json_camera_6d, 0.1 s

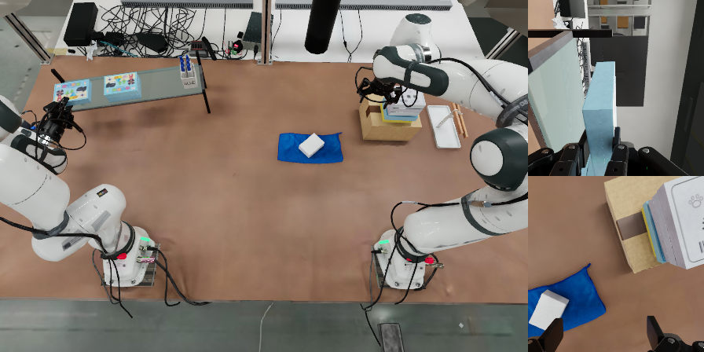R 424 -278 1110, -3 46 89, 94 31 -13, 88. L -783 -294 1134, 19 -90 39, 0 -40 -92, 27. Camera 1159, 2 -40 -91
{"right": {"position": [0.424, -0.278, 1.110], "rotation": [0.331, -0.832, 0.446, 0.943, 0.305, -0.131], "gripper": 0.088}, "left": {"position": [-0.783, -0.294, 1.134], "rotation": [-0.982, -0.177, 0.073, 0.004, -0.401, -0.916], "gripper": 0.027}}

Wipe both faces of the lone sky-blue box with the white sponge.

{"right": {"position": [0.383, -0.257, 1.130], "rotation": [0.433, -0.798, 0.419, 0.900, 0.405, -0.160], "gripper": 0.088}, "left": {"position": [-0.743, -0.291, 1.093], "rotation": [-0.968, -0.238, 0.082, 0.022, -0.407, -0.913], "gripper": 0.000}}
